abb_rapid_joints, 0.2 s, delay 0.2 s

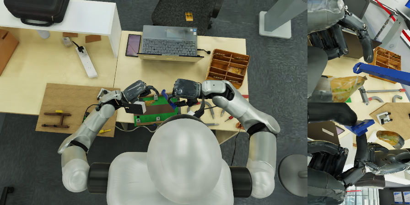R joints -64 -26 54 -104 17 31 -17, 310 -18 366, -19 58 -79, 20 81 55, 12, tips 29 114 123, 18 133 132, 2 107 74, -19 110 78, -39 109 74. L joints -34 23 -34 -107 -7 -23 -4, 341 48 340, -20 -83 -53, -86 40 -31, 24, tips 55 -113 114, 57 -144 129, 28 -105 67, 7 -114 72, -12 -119 68. Camera -21 46 1323, 33 1 -94, 3 -100 0
T_ROB_R: MoveAbsJ [-63.8,-25.7,53.7,-104.2,16.9,31.3,-16.9], vmax, fine, tool0;
T_ROB_R: g_MoveTo 12.2;
T_ROB_R: Set_thumb [28.9,114.2,122.5];
T_ROB_R: Set_index [18.0,133.2,131.5];
T_ROB_R: Set_middle [2.0,107.2,74.1];
T_ROB_R: Set_ring [-19.5,110.1,77.6];
T_ROB_R: Set_little [-39.5,108.7,74.3];
T_ROB_L: MoveAbsJ [-34.0,22.6,-33.7,-107.2,-7.2,-23.1,-4.2], vmax, fine, tool0;
T_ROB_L: g_MoveTo 24.3;
T_ROB_L: Set_thumb [55.4,-113.2,113.6];
T_ROB_L: Set_index [57.3,-144.2,128.5];
T_ROB_L: Set_middle [28.3,-104.9,67.4];
T_ROB_L: Set_ring [7.2,-114.0,71.8];
T_ROB_L: Set_little [-12.5,-119.2,67.9];

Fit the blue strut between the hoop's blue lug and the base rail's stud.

T_ROB_R: MoveAbsJ [-59.3,-32.8,52.1,-109.9,24.9,21.7,-21.5], vmax, fine, tool0;
T_ROB_R: g_MoveTo 0.0;
T_ROB_R: Set_thumb [28.9,114.1,122.6];
T_ROB_L: MoveAbsJ [-24.0,18.4,-28.8,-109.9,11.7,-21.3,7.8], vmax, fine, tool0;
T_ROB_L: g_MoveTo 29.6;
T_ROB_L: Set_thumb [55.4,-113.8,113.1];
T_ROB_L: Set_index [57.3,-144.0,128.5];
